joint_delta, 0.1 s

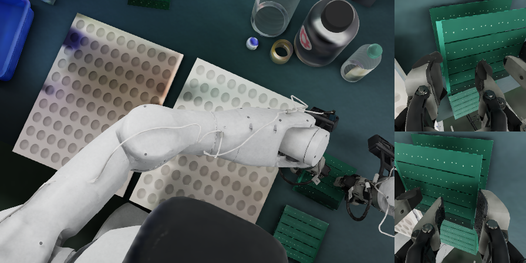R joints 22 -31 -52 -95 44 12 38, 372 -283 62, 3 36 -93, -7 -93 -36, 37. L joints 11 -106 13 -47 -45 39 -36, 379 -200 60, -2 -36 -93, -8 -93 36, 36. Camera 181 18 1255, 14 6 -99, 41 -91 0

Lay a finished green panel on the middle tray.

R501500502490503500496499 L499512493477496501509499
